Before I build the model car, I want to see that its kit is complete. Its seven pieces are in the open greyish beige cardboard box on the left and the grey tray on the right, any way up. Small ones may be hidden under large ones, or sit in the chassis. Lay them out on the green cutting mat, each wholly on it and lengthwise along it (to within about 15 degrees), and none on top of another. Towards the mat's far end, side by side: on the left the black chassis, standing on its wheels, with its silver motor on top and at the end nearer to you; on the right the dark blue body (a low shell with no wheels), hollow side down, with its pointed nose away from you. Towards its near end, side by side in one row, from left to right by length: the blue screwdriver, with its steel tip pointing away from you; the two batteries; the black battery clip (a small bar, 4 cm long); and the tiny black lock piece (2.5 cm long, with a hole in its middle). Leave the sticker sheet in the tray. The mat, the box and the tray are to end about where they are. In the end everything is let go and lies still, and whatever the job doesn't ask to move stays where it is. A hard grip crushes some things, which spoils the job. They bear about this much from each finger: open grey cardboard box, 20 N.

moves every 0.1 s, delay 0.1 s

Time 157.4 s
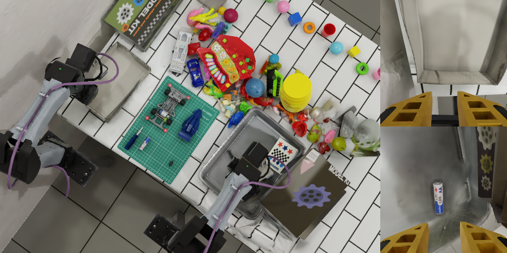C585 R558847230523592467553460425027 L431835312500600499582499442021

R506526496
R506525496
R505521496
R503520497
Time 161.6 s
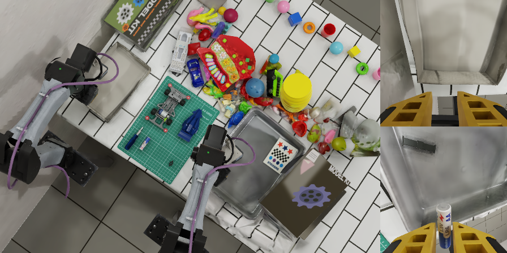C585 R533840245524595480563469429012 L431835312500600499582499442021

R451498513509497509490
R451499515509497509490
R451500517510496509490
R451501518510496510490
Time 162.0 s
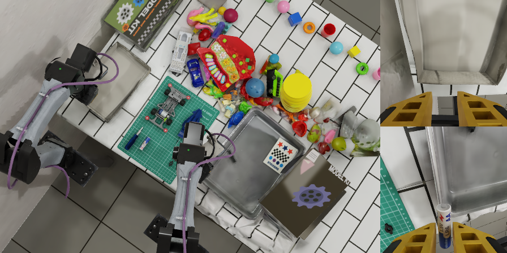C585 R520841249520597485569475432012 L431835312500600499582499442021

R451503518509496510490
R451505518508496511490
R450507518507496511490
R450510518505496512490
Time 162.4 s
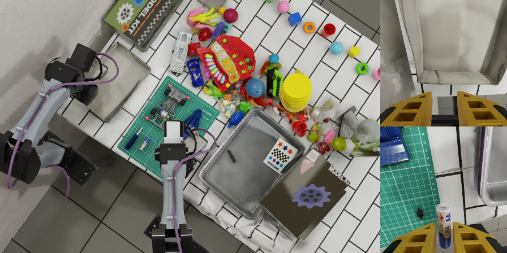C585 R507843255516599493574484435012 L431835312500600499582499442021

R449511518504496512490
R450510519504496512490
R450508521505495512490
R452504523506496512490
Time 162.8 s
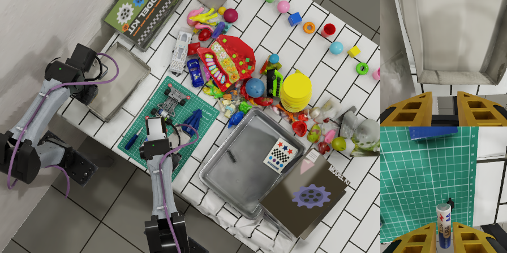C585 R495848258510599494578488438012 L431835312500600499582499442021

R461499522506497511490
R470495519506498510490
R476493515505499509490
R481493512504499508490
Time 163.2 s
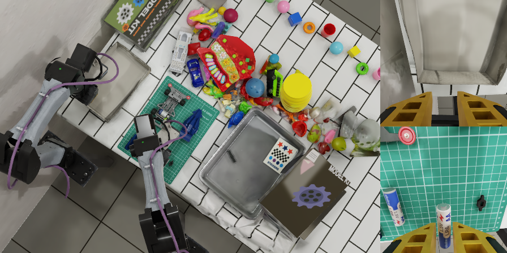C585 R486852261505600496581493441012 L431835312500600499582499442021

R483493510503498507490
R485497509503498506490
R486500509503498506490
R486505509503498506490
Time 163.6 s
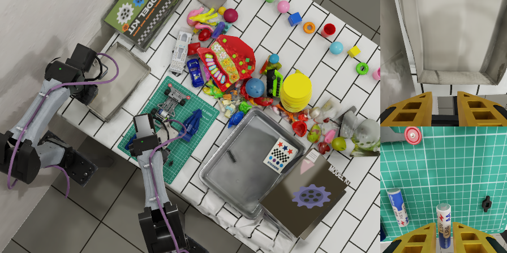C585 R485852262504600497580495441012 L431835312500600499582499442021

R486508507503498505490
R487509505502498505490
R488508502501498505490
R489508500501498505490
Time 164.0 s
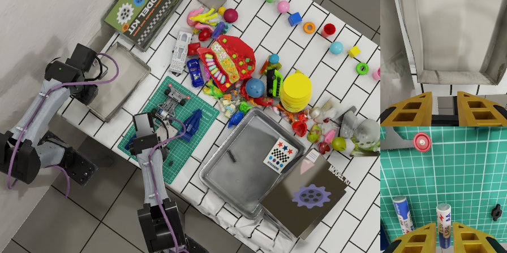C585 R484855264503600499581497441012 L431835312500600499582499442021

R489508500501498505490
R489508500500498505490
R489505501500498505490
R489504500500498505490
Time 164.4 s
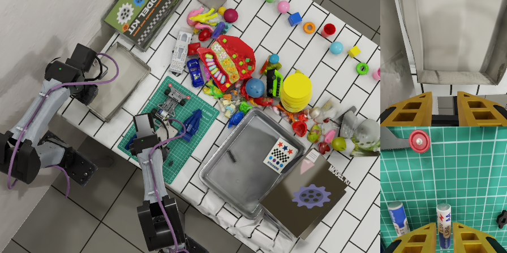C585 R484858264503600499581497441012 L431835312500600499582499442021

R489503499501498505490
R490502498500498505490
R490501498500498504490
R489499500500498504490
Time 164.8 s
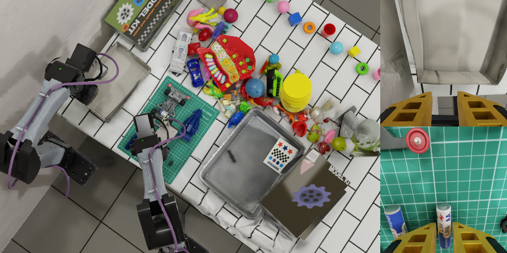C585 R484859264503600499581497441012 L431835312500600499582499442021

R489499499500498505490
R489499499500498505514
R490499499500499504511
R494499499500499503510
R497499500
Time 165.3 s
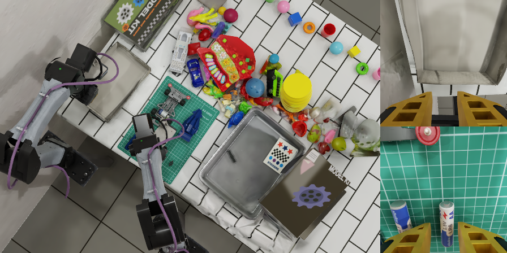C585 R482859264500600499581499442023 L431835312500600499582499442021

hold
hold
hold
hold
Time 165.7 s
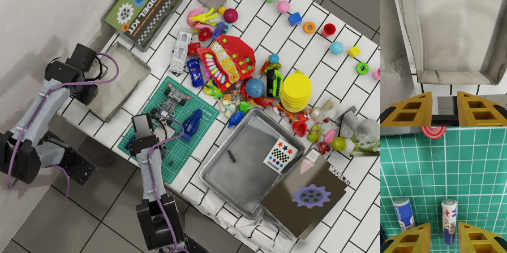C585 R481859264499600499581500442023 L431835312500600499582499442021

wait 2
R501493500
R501487500
R506476500501498500500
R512465499501496500500
R523460498502490502500
R533459499503485503500
R541467496503480503500
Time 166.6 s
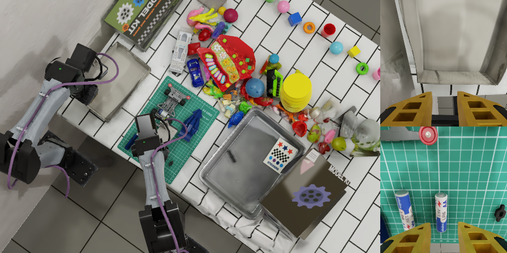C585 R484855264498600499583501444023 L431835312500600499582499442021

R543474493502475503500
R531481493502477503500
R531484491502475503500
R533485490503474503500
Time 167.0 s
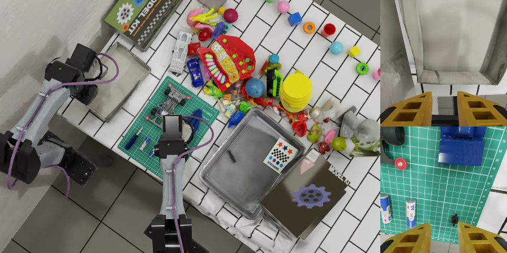C585 R499848264495600503591506459023 L431835312500600499582499442021

R527487490503477503500
R532488489504477502500
R532490489505474502500
R525491489504478502500
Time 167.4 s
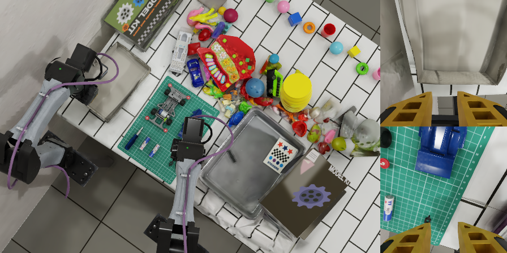C585 R510846263492600506597509477023 L431835312500600499582499442021

R530492490505477501500
R531492490506475501500
R524493492506478501500
R529493492507478500500
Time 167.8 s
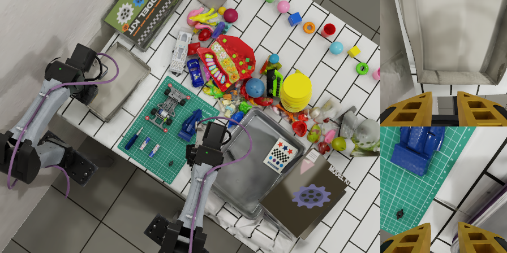C585 R521845261490599509599510495023 L431835312500600499582499442021

R531494494508475500500
R525494496508478500500
R530495497509478498505
R529497501509478498505
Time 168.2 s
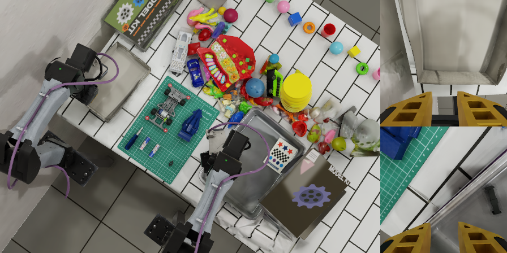C585 R532845258489599512599509512024 L431835312500600499582499442021

R529497503509479498500
R529498505509481497500
R525496508509483497500
R522494510509485497500
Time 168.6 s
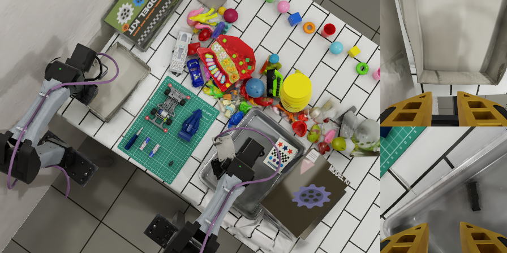C585 R539846255488598514596508529027 L431835312500600499582499442021

R520494511508488497500
R517494510507490498500
R514494510507492498500
R514494510507493498500
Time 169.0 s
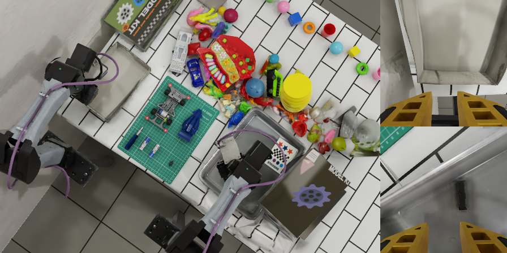C585 R544847255488598517592504538027 L431835312500600499582499442021

R515494510506493498500
R515495509506493498500
R514495509506495499500
R510494509505496499500
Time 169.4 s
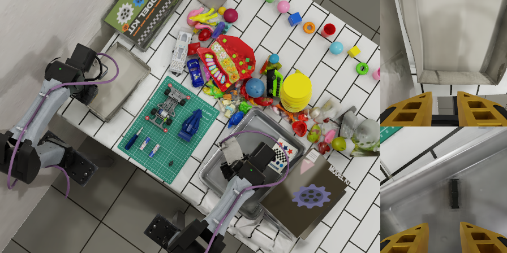C585 R547847255489598519590502543027 L431835312500600499582499442021

R508493510505497499500
R506493510504498500500
R506493510504499500500
R506493510504499500500
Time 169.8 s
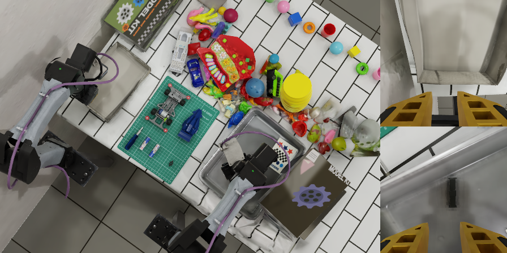C585 R547847255489598519589501545027 L431835312500600499582499442021

R506494509504499500500
R504495507503499500500
R502498503
R501499502
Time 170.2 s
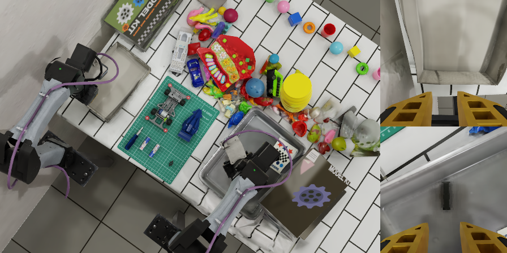C585 R549845257489597522589500546027 L431835312500600499582499442021

hold
hold
hold
hold
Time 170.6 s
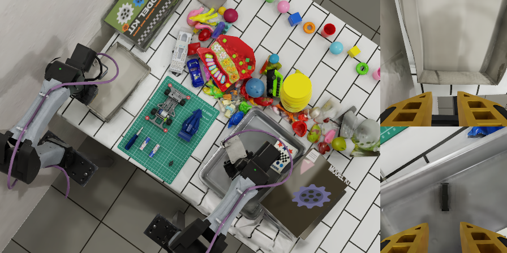C585 R549845257489597522589500546027 L431835312500600499582499442021

hold
R499504500
R498508502
R497518505499501500500
R495526506
R495525504
R492526501
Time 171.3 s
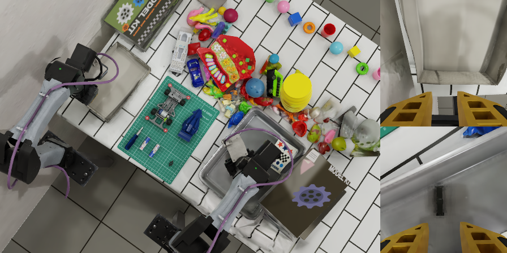C585 R550848259489597523589499546027 L431835312500600499582499442021

R492523501499502500500
R491523500
R491521500
R492519499
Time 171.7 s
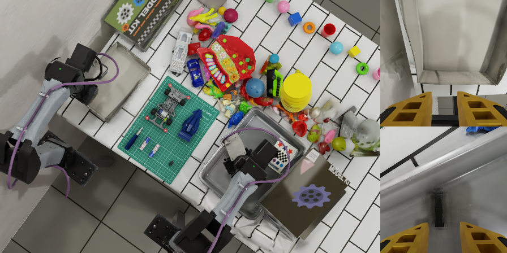C585 R550853260490597524589499545027 L431835312500600499582499442021

R493518499
R492519497497501501500
R492517496497501501500
R491516495497501501500
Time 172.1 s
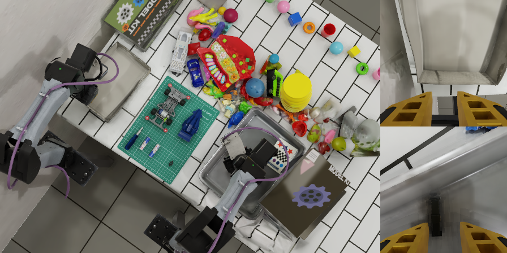C585 R550856261490596524589498545027 L431835312500600499582499442021

R491515495497501501500
R491513495497501501500
R491512494497501501500
R491511494497501501500
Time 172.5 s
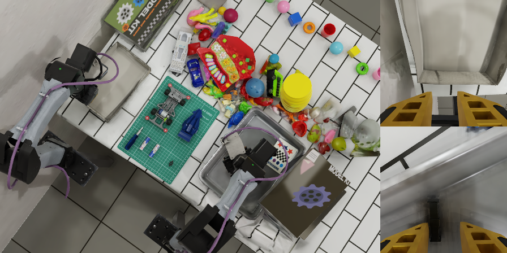C585 R550858261490596525589498545027 L431835312500600499582499442021

R490510494497501502500
R490510494497501502500
R490510494497501502500
R491510494497500501473
R491510494497500501473
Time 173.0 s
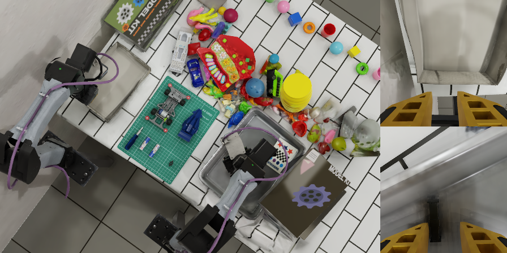C585 R549858261490596525590498544019 L431835312500600499582499442021

R495510495497500500489
R496509493496500500500
R495509492496500500500
R495509492496500500500
R495509492496500501500
R495509492496500501500
R495509492496500501500
R495509492496500500500
R495509492496500500500
R495509492496500501500
R495509492496500501500
R495509492496500500500
R495509492496500500500
R495509492496500501500
R495509492496500501500
R495509492496500501500
R495509492496500500500
R496506492496500500500
R498503492496500501500
R499497493496500501514
R500491494496500500507
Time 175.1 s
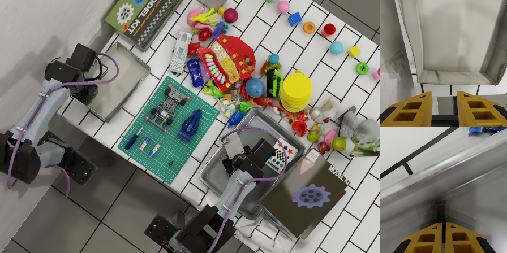C585 R549858262490596526590498544001 L431835312500600499582499442021

R501489493496500500513
R500487492496500500506
R501485493497500500519
R503484494498500499514
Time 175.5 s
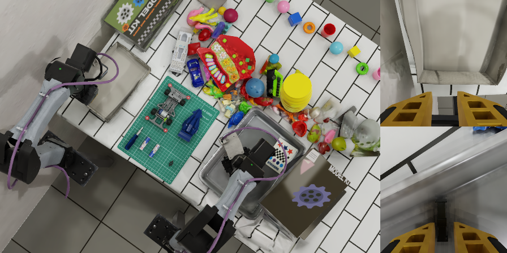C585 R548858261488596524590500544017 L431835312500600499582499442021

R504483496499500498514
R504483497499500498507
R504483498
R505483499
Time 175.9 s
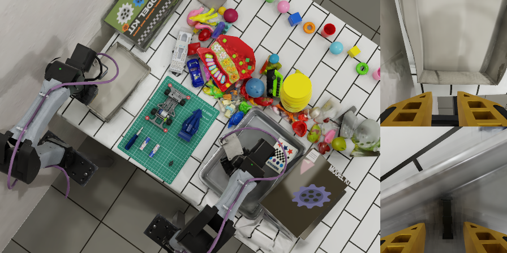C585 R547858260486597522590502544033 L431835312500600499582499442021

R505484499500500497500
R505484499500500497500
R505486499501500497500
R504489499
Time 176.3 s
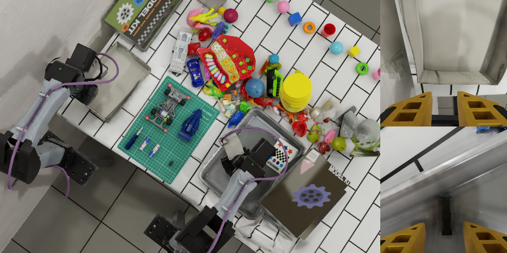C585 R547856260487597522590502544033 L431835312500600499582499442021

R503495498
R502500498
R502502498
hold
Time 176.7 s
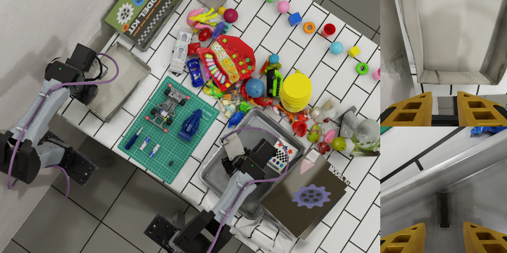C585 R548853260489597523590500544033 L431835312500600499582499442021

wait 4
R499503502
R498504502
R498506503
R497509503499501500500
R497512504
R497514504
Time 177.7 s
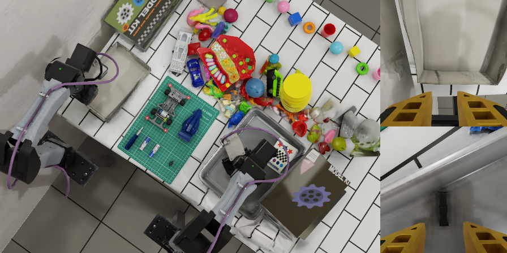C585 R549853260489597523590500544033 L431835312500600499582499442021

R497517503
R496520502
R494523501
R493525499498502502500
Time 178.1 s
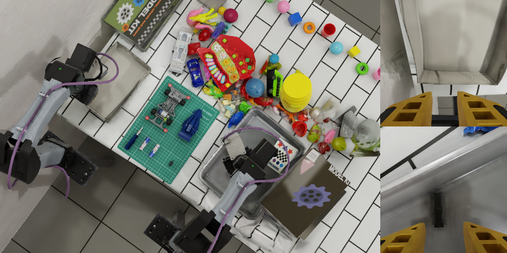C585 R550854261491597524590498544033 L431835312500600499582499442021

R492523499498502502500
R493521500498501502500
R494518501
R493517500498501502500
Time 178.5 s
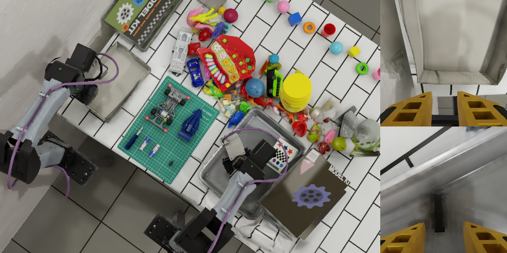C585 R550856260491597524590498543033 L431835312500600499582499442021

R493516500498501502500
R492515499498501502500
R493513499498500502500
R497508499
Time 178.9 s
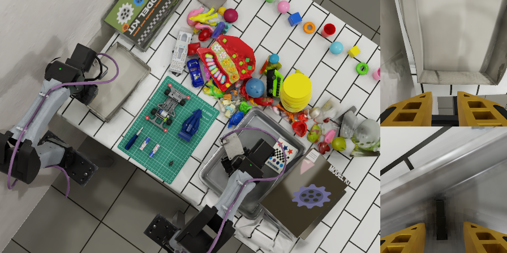C585 R549858260490597524590498543034 L431835312500600499582499442021

R500503500499501500467
R500501500500500500467
R500500500500500500486
R499500499500500501493
